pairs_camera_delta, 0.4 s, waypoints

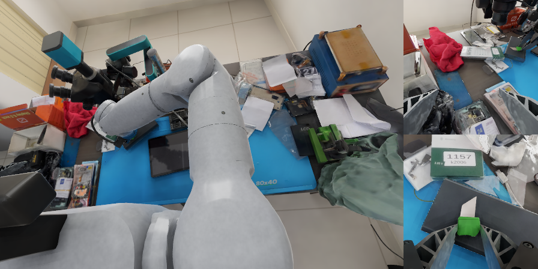R -293 3 789, -16 19 97, 49 -83 25, 28. L -621 124 680, 42 -49 77, 90 31 -30, 83. Camera 709, -17 -37 -91

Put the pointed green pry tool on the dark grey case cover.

R: position x=+0 y=+0 z=-1 rotation rx=-0.1 ry=-0.2 rz=-0.4 grip=+15
